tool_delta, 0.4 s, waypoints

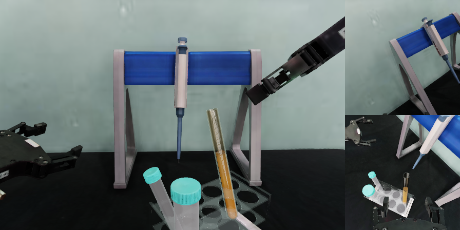R 121 46 278, -61 68 41, 56 0 83, 69. L -186 141 324, 33 7 94, 86 38 -33, 69. Camera 275, 0 29 96, 100 0 0

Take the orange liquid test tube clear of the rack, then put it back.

done
